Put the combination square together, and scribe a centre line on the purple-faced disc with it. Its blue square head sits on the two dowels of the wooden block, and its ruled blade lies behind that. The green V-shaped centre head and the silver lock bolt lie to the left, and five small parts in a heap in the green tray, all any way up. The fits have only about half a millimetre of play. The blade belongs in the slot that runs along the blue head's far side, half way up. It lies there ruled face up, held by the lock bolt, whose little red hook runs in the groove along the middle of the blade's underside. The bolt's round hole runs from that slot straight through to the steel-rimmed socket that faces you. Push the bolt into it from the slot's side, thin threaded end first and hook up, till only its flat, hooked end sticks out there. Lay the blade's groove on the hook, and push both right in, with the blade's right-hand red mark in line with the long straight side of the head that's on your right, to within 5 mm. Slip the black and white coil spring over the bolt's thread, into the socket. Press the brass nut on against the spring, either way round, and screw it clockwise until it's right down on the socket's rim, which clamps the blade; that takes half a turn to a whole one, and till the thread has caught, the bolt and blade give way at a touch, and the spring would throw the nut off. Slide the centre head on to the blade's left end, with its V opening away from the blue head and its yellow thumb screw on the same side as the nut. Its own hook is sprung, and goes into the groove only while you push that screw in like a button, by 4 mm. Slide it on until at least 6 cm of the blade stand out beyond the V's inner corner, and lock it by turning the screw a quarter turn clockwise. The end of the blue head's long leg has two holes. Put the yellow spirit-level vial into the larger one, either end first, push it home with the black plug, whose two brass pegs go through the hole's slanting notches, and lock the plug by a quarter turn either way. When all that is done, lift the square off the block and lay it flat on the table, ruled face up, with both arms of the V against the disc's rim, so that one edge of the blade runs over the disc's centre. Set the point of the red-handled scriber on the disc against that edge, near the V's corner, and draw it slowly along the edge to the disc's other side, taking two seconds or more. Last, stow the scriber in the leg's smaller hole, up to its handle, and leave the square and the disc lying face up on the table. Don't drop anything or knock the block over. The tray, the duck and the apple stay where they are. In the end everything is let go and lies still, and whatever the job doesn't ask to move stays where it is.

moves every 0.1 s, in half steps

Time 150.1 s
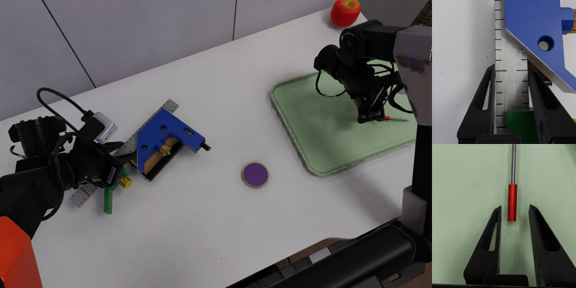C565 R601667344564577493488500401025 L453654316545569557578500438030

R507514499
R509514500
R508514502
R506512501
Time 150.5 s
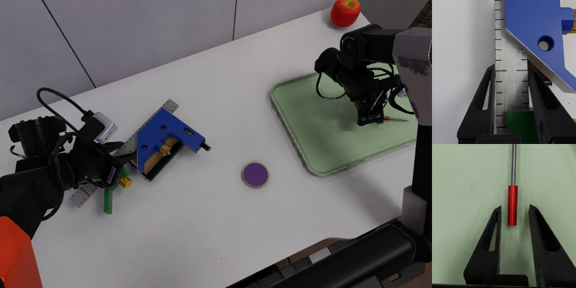C565 R602669343564577493488500401025 L453654316545569557578500438030

R504508500
R504506500499502502474
R504504502499502502474
R504502502500502500488
